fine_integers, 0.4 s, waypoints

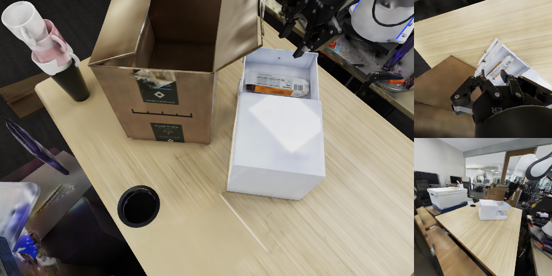R 406 -36 202, 19 -15 -97, 27 96 -9, 51. Camera 819 174 620, -30 -34 -89, -75 66 0
40590,-3550,20189,3844,29023,-1792,5053

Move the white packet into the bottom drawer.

43946,-1396,18846,11918,27507,-972,4990
